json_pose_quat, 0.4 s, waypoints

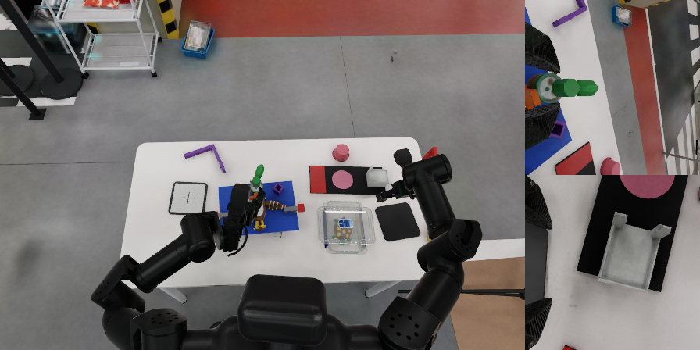R 521 -469 35, 15 7 -99, 19 -98 -4, 80. L 504 52 196, 81 -26 -52, -30 -95 0, 39. Camera 1 41 1280, 45 -2 -89, -3 -100 1
{"right": {"position": [0.521, -0.469, 0.035], "rotation": [0.027, -0.992, -0.095, -0.080], "gripper": 0.080}, "left": {"position": [0.504, 0.052, 0.196], "rotation": [0.075, 0.861, -0.134, 0.484], "gripper": 0.039}}

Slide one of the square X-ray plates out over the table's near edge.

{"right": {"position": [0.521, -0.480, 0.027], "rotation": [0.012, -0.994, -0.081, -0.075]}, "left": {"gripper": 0.038}}
